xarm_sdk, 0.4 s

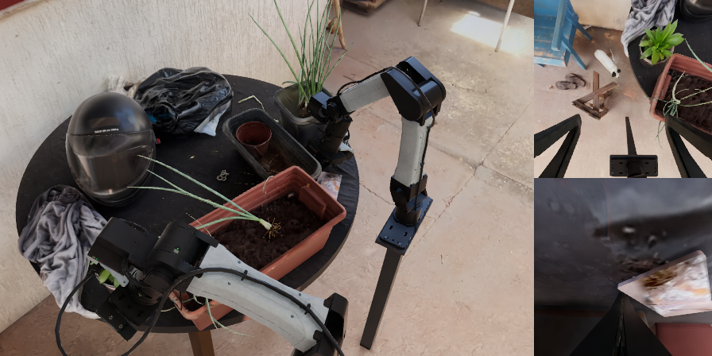R 281 -328 14, 16 33 -93, -93 35 -4, 0. L 279 355 310, 47 1 -88, 0 -100 -1, 98. Camera -146 610 1090, 36 -57 -73, -85 -53 0
right.set_servo_cartesian([281.0, -328.0, 14.4, -177.7, 21.7, -109.9])
right.set_gripper_position(0)
left.set_servo_cartesian([279.3, 354.7, 310.3, -179.5, -28.3, -0.2])
left.set_gripper_position(850)

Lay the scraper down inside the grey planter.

right.set_servo_cartesian([250.4, -341.5, 10.4, -179.2, 15.1, -110.6])
right.set_gripper_position(5)
left.set_servo_cartesian([279.5, 354.8, 310.5, -179.5, -28.4, -0.2])
